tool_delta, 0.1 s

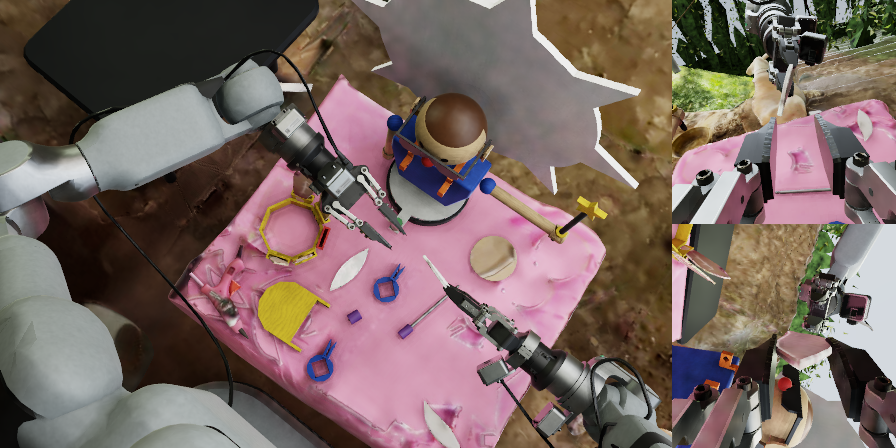R 171 1037 176, -77 -2 64, -19 -95 -26, 35. L 86 1014 250, 72 30 -63, -69 13 -71, 24. Camera 1275, 0 97 26, 100 0 0

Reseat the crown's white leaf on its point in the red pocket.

R499501500500500500466 L505496510498496508499
